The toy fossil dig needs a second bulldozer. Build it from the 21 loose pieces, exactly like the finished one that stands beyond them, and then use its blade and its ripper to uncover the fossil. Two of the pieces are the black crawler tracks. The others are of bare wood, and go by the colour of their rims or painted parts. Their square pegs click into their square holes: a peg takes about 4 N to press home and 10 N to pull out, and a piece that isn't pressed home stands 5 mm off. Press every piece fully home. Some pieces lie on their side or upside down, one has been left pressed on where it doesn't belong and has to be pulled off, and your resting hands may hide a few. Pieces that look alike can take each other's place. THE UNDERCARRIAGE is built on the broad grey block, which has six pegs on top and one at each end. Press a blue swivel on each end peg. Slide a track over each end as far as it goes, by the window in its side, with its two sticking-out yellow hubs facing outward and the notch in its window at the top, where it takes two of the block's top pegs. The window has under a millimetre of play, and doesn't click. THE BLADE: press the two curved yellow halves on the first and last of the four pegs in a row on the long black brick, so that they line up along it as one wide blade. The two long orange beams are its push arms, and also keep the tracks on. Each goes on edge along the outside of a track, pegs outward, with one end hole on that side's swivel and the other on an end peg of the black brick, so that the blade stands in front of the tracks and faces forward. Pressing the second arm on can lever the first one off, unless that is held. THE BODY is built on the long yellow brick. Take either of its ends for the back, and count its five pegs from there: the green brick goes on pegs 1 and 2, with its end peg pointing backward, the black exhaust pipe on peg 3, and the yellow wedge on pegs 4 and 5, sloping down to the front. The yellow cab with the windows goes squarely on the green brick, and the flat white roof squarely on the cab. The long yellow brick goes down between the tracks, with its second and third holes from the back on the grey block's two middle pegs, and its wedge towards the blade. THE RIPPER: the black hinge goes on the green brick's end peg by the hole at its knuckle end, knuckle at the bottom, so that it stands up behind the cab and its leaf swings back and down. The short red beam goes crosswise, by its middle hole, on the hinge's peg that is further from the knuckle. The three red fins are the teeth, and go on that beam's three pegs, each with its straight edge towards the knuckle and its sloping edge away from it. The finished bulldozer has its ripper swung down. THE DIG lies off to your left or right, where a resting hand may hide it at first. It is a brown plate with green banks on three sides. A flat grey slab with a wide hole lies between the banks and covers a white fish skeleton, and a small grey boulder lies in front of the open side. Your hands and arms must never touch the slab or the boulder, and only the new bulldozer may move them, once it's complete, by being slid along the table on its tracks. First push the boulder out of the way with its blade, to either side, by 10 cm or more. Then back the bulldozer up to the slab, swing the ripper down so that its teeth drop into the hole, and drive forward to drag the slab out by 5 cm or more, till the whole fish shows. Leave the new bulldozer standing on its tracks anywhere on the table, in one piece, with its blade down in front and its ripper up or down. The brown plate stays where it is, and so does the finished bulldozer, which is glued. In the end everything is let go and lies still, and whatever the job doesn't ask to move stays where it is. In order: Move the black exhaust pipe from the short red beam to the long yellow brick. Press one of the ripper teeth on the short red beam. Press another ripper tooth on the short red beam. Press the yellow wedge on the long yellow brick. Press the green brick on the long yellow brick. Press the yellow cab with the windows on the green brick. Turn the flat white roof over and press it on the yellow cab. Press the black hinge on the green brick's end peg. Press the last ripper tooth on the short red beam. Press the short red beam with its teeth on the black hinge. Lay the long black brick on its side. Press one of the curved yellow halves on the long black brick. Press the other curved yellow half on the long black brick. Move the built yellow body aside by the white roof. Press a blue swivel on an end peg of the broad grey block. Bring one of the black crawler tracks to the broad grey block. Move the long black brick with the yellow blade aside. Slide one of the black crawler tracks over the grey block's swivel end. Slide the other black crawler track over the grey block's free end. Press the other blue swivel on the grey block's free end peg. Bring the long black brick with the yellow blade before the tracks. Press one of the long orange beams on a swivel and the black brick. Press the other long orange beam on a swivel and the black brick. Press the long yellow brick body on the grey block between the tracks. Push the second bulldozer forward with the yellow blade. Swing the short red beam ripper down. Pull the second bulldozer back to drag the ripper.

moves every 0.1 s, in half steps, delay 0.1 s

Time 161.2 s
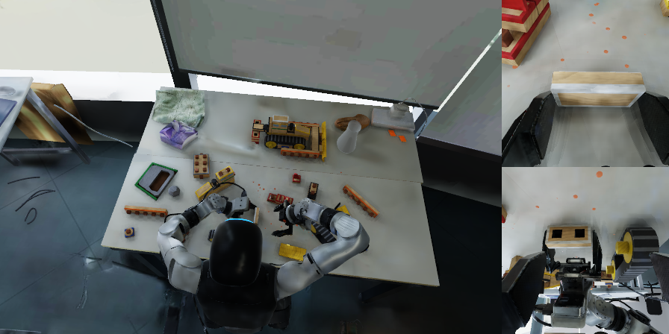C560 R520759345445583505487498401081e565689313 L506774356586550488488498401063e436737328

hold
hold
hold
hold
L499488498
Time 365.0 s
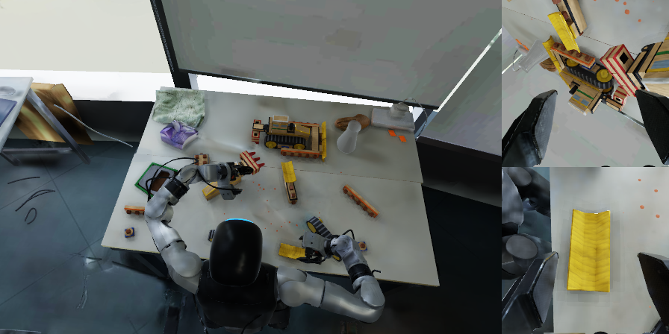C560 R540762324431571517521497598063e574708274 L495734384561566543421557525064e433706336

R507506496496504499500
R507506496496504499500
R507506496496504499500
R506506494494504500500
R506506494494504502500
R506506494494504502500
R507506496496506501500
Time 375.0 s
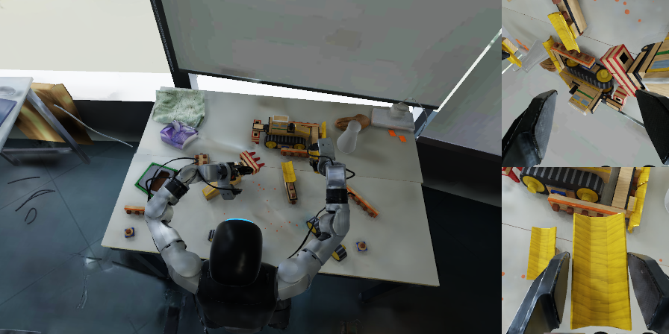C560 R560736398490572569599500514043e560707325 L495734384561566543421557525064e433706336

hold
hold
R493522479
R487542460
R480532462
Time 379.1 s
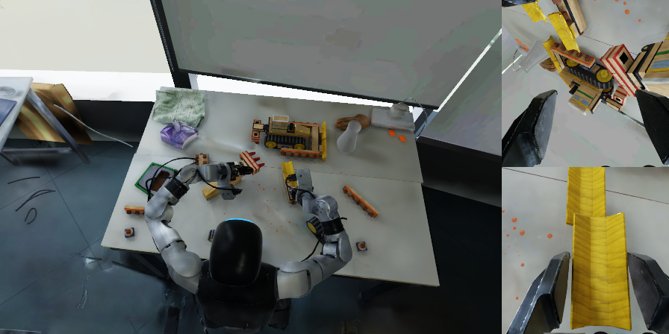C560 R543756380490573568599500514043e565729312 L495734384561566543421557525064e433706336

R484512497
R491510497
R493506498
R496506499
R496504499
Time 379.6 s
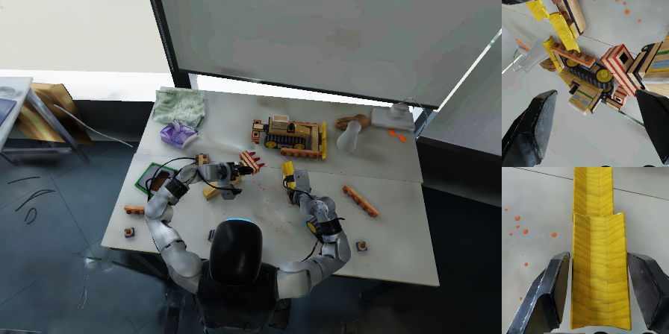C560 R541757380490573568599500514043e565730312 L495734384561566543421557525064e433706336

R496504499
R496504499
R496504499
R496504499
R496504499
R496504499
R496504499
R496504499
R497504499
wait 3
R494500494510500493490
R490498489522500483490
R489496491527500481490
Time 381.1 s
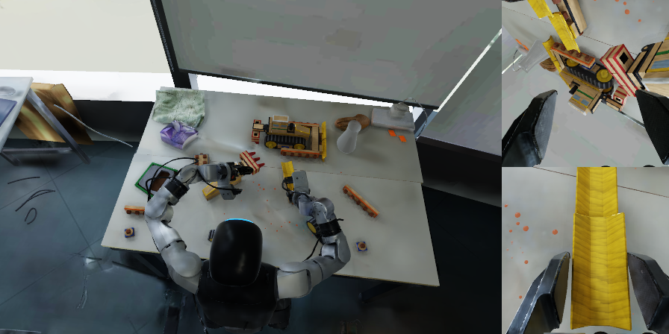C560 R540758378491572569599497515043e565731311 L495734384561566543421557525064e433706336

R493492498528500483490
R497496503518500490490
R499500503508500493490
R501504502
R501510497
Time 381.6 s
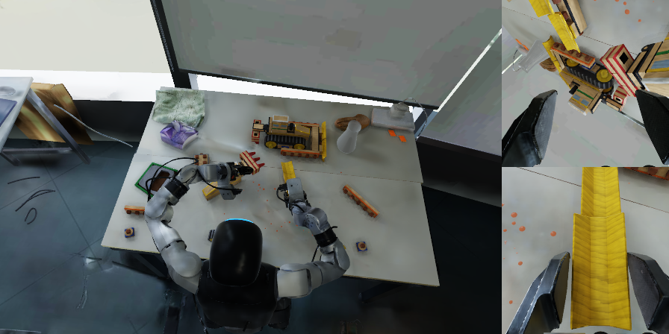C560 R539758378497563578598487514043e565735307 L495734384561566543421557525064e433706336

R506508500
R508504504
R511502509
R516502510
R514502510488504502490
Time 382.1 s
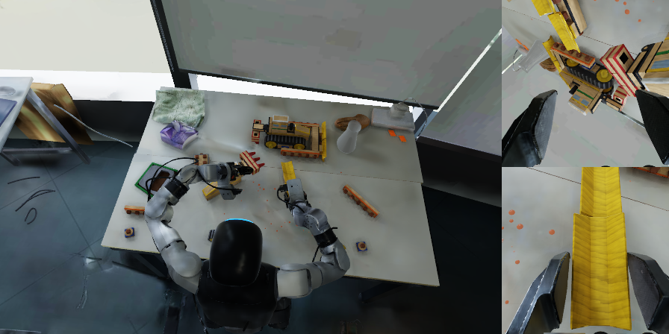C560 R540760378497563578598487515043e565735307 L495734384561566543421557525064e433706336

R511504509474504504490
R507510502469502516490
R504520492471500526490
R503516489483500520490
R498510488492500509490
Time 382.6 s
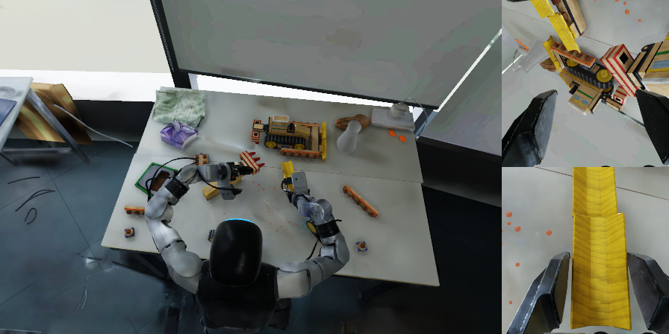C560 R541760380492572569599497514043e564732311 L495734384561566543421557525064e433706336

R496510489
R497510490
R498506492
R497502497
R497502497
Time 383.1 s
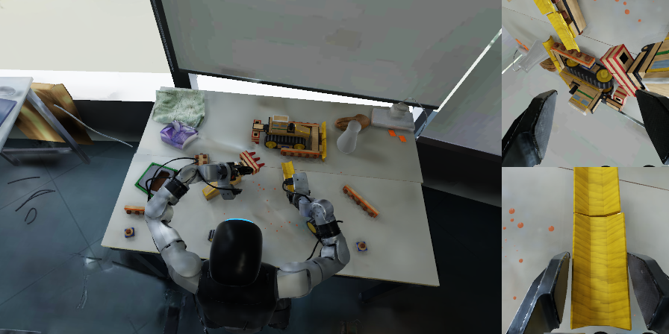C560 R541761379491573568599500514043e564732311 L495734384561566543421557525064e433706336

R497502497
R497502497
R497502497
R497502497
R497502497
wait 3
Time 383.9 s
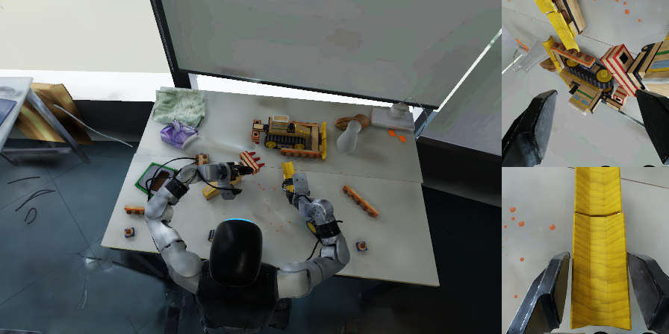C560 R541761379490573567599500515043e564732311 L495734384561566543421557525064e433706336

hold
R501502502
R500504506
R502518499496500501490
R504528492491502499490
R505538484488500495490
R505544475483500493490
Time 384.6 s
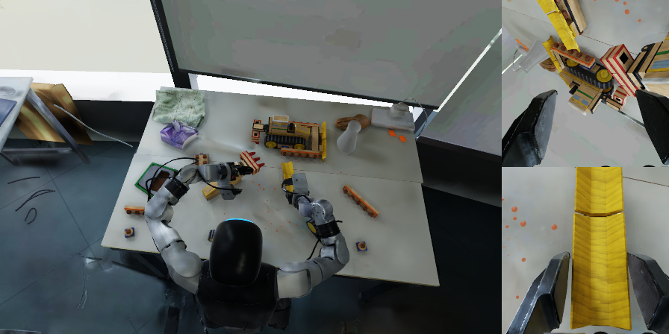C560 R540762379489574567599501515043e564732311 L495734384561566543421557525064e433706336

R505550469483498493490
R505556465484498495490
R506552467480498498490
R507548468477498499490
R506536479482498497490
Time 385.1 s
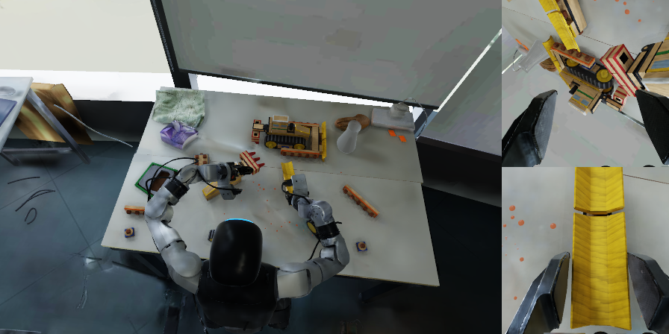C560 R540763379490573567599501514044e564733310 L495734384561566543421557525064e433706336

R506522487491500497490
R505508496499500496490
R504496505504502499490
R504496505
R504494505
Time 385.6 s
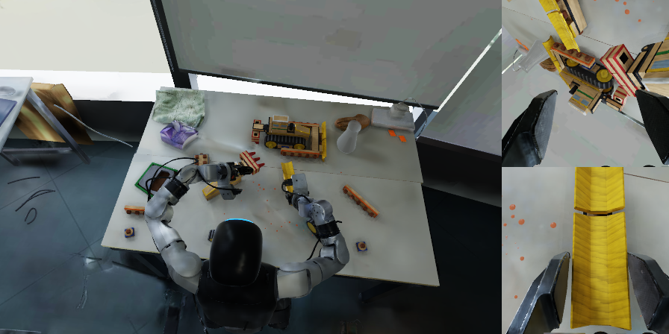C560 R540763379489574566599501515043e564732311 L495734384561566543421557525064e433706336

R504494505502502499521
R504496505502502499521
R503498503502502499518
R505496503
R506496504
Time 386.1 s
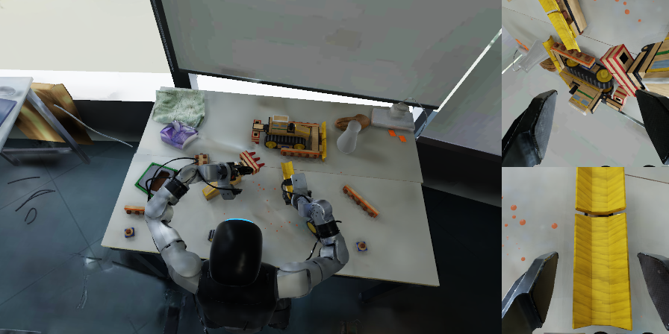C560 R540763379489574566599501515063e564733311 L495734384561566543421557525064e433706336

R503496503
R503496503
R503496503
R503496503
R503496503
R503496503
R503496503
R503496503
R503496503
R503496503
R503496503
R503496503
R503496503
R503496503
R503496503
R503498503
R503498503
R503486503 L472494503
R503476503 L443488506
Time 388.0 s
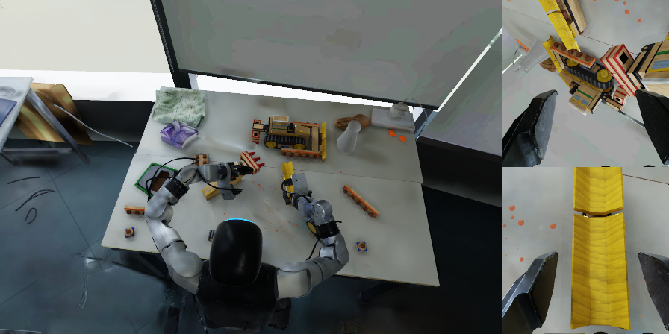C560 R540762379490574567599500514063e564732311 L495734384561566543421557525064e433706335

R503470501 L429486508
R504450501 L431486508
R503430501 L433486507
R503416501 L427486509
R501444497 L449492506
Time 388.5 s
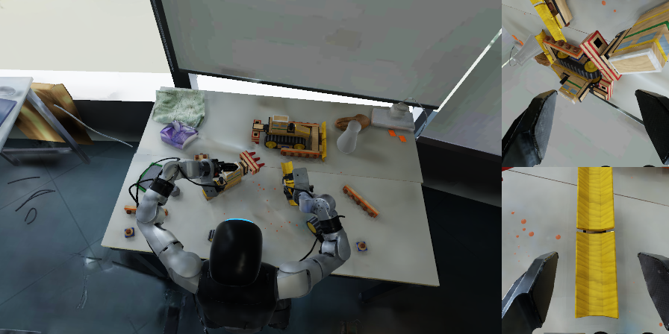C560 R540751380491573568599499515063e565728313 L481731386562566543422557525064e428703332

R503476495 L441492506
R501498497 L437490506
L425488509
L447496505
L455502504
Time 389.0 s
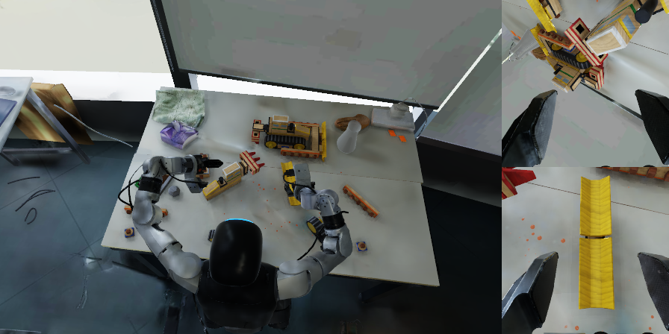C560 R540746379490573567599500515063e565724315 L468727387562565544422557526064e427700330

Re507488496 L461502502
Re507488496 L459500503
L465502501
R494500500 L471508501
L473508502
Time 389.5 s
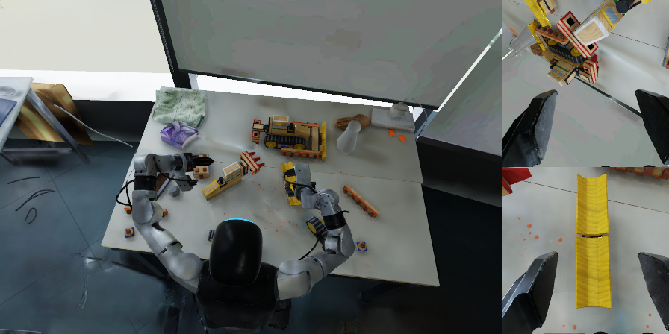C560 R541747379491574567599500514063e566723315 L461726388563564544423558526064e428698330

L477508501
L477508499
L477508499
L481508500
L485510500
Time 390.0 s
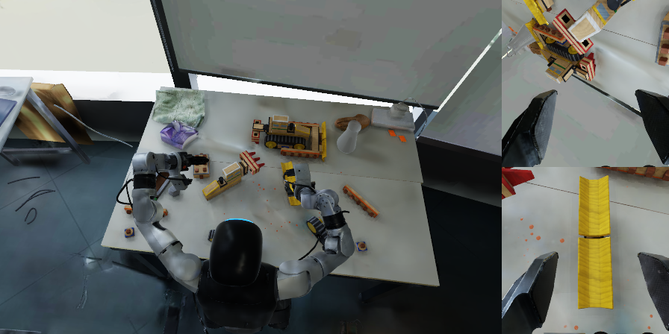C560 R541746379490573567599500514063e566723315 L457725389563564544423558526064e429696331

L491512499
L496510499
L496508499
L496508499
L496508499
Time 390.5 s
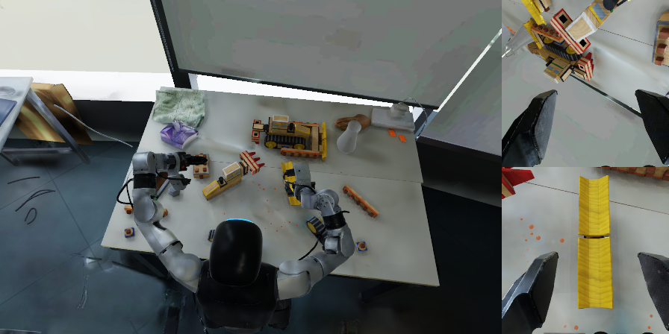C560 R541746379490573567599500514063e566723315 L456725389563565544422557526064e429696331

L496508499
L496508499
L496508499
L496508499
L496508499
L496508499
L497506499
L498504501
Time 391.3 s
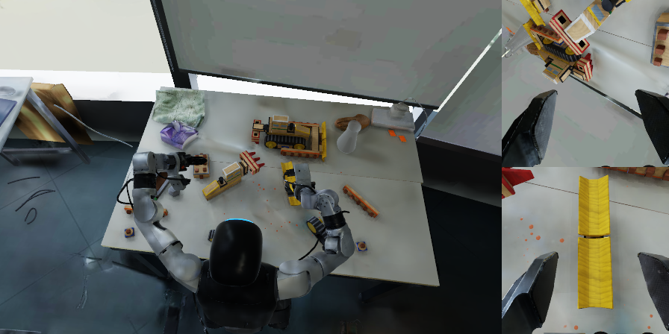C560 R541746379490573567599500514063e566723315 L456726389562565543422557526064e429696331

L498504501
L498504501
L497506499
L497504499
hold
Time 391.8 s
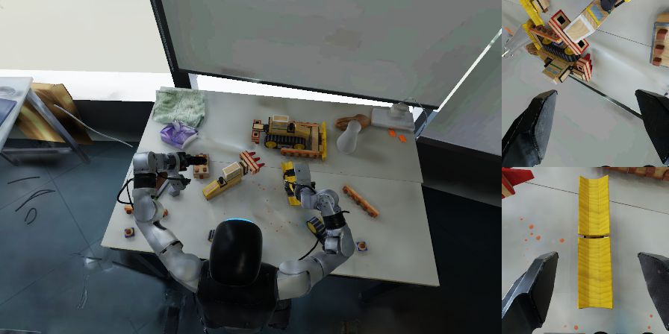C560 R541746379490573567599500514063e566723315 L456726389562566544422557525064e430696331

hold
hold
R497498505501498502500e499500503
R490496516504498505500e493502511
R479490532507498508500e484504522
R465484549510498511500e473504534
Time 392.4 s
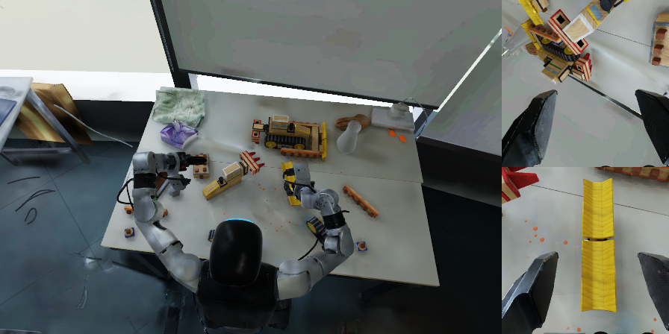C560 R539746381488572568599502516063e565723316 L456726389562566544422557525064e430696331

R451478564513498515500e462502544
R439478570513496515500e453498551
R427474572513492513500e444494554
R414470572514488510500e434488555
R404468567513484506500e427482553
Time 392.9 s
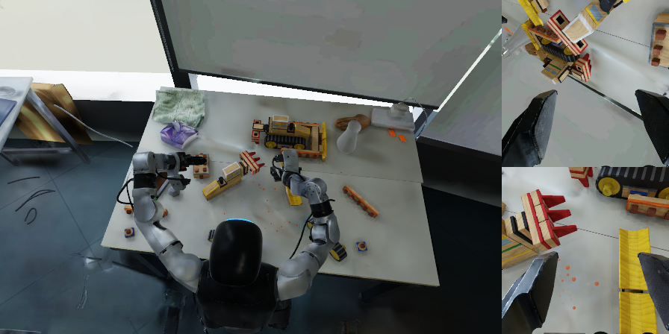C560 R524740394475563574597513522063e555723325 L456726389561566544422557525064e430696331

R395468559513482502500e423476548
R389468548514480498500e419472543
R386468537515476493500e419470535
R387468526515476489500e420466526
R395472515514476485500e426464518
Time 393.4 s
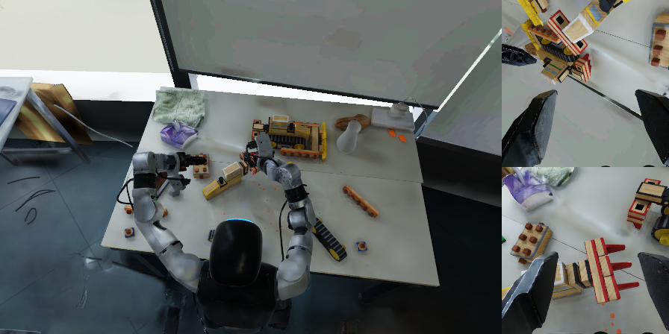C560 R499732405460554574591514539063e538718335 L456726389561566544422557525064e430696331

R405478505513478483500e434468511
R422482498513480481500e443472506
R440486496512484484500e456478501
R463490497508490487500e471484501
R481492500506494492500e485490500
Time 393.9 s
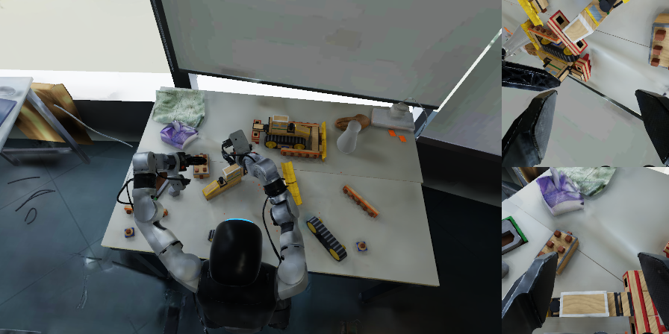C560 R481728405453552571585504553063e526713338 L456726389561566544422557525064e430696331

R490494501504496494500
R494494500504498494500
R494494500504498494500
R493492498504498494500
R491492499504498494500
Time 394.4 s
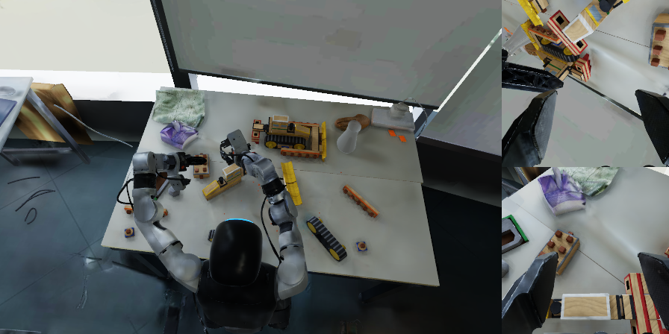C560 R480728406453552571584503553063e525712338 L456726389561566544422557525064e430696331

R491492499504498494500
R491492499504498494500
R493494498504498494500
R493494498504498494500
R493494498504498494500
R493494498504498494500
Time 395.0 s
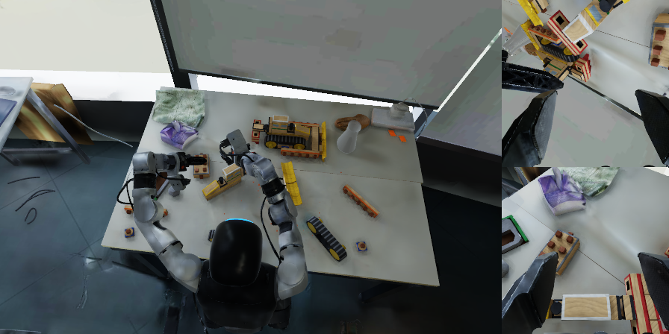C560 R480727406453552571585503553063e525713337 L456726389561566544422557525064e430696331

R493494498505498496500
R493494498505496496500
R499514477503496497519
R510536459503498495519
R505528458505496496510
R501518458508494498500
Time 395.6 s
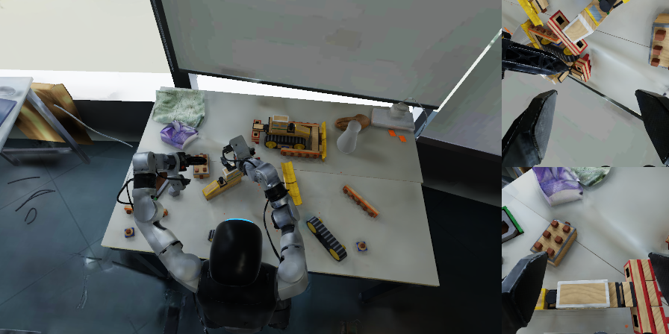C560 R483734402455554571585503552081e528719336 L456726389561566544422557525064e430696331

R502520460508496498500
R503526457505496496500
R495508472505494496500
R495504477504494499500
R497510478
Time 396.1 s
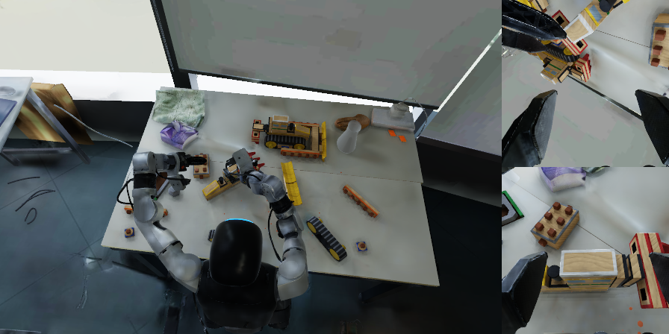C560 R485739395454552572585501553081e532729333 L456726389561566543422557525064e430696331

R496514476
R496508480
R494508483
R494508483
R494508483
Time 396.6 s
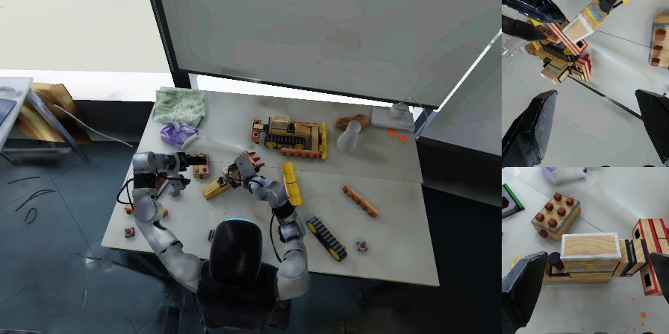C560 R486743392454552572585502553081e534733330 L456726389561566543422557525064e430696331

R494506483
R493506485
R490502489
R489498493e507496502
R489498493e505494503
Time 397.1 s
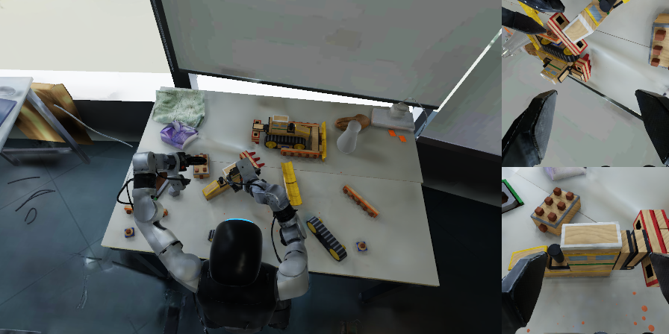C560 R487744390454552572585501553081e535736329 L456726389561566543422557525064e430696331

R487498494
R486498494
R486498496
R488498495
R488498495
R488498495
R488498495
R488498495
R488498495
R488498495
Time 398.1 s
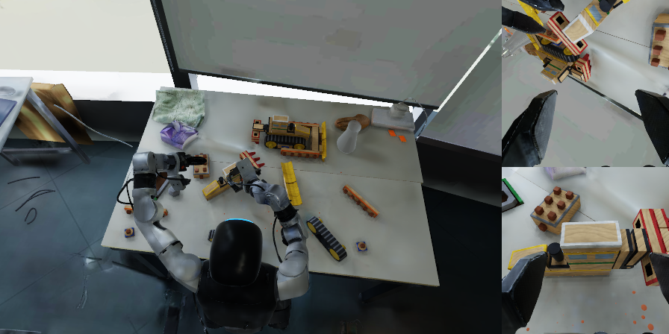C560 R487744390454552572585501553081e536735329 L456726389561566543422557525064e430696331

R491496497
R493496498
R496498499
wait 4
R493500511501498497500
R488502523503494497500
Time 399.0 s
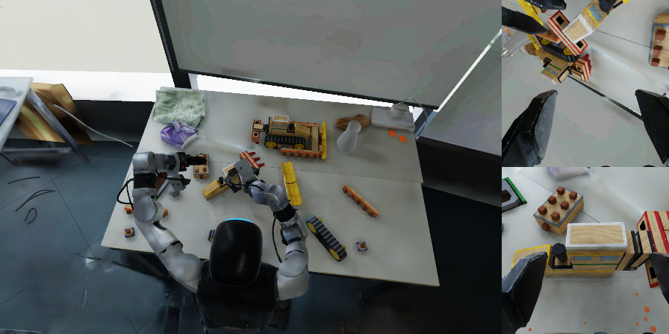C560 R486744389453552571584500555081e535735329 L456726389561566543422557525064e430696331

R486512530
R491520530
R490520526
R490516522
R492512520
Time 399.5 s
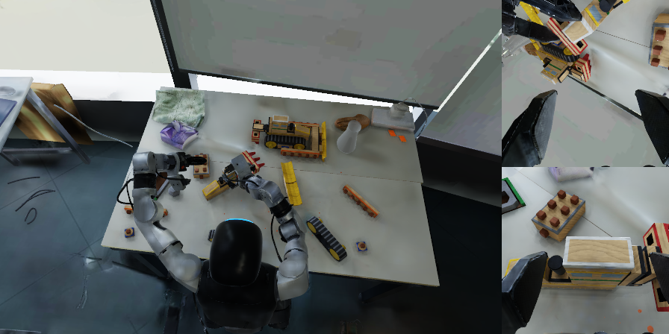C560 R482746394451552570582499557081e534732331 L456726389561566543422557525064e430696331

R495508516
R494508514
R496508514
R497506511
R499504509
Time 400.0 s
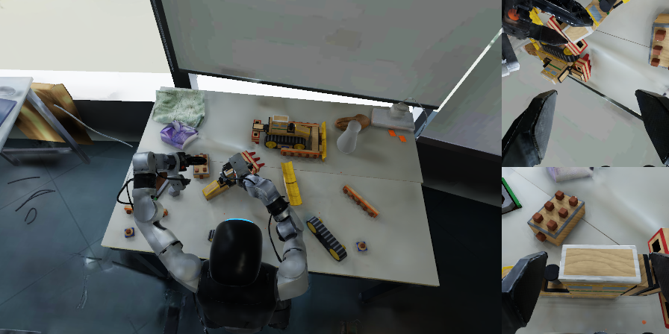C560 R481749397452552570582499557081e532731332 L456726389561566543422557525064e430696331

R498504507
R498502507
R499500504
R501498504500502500460
R501498502500500500460
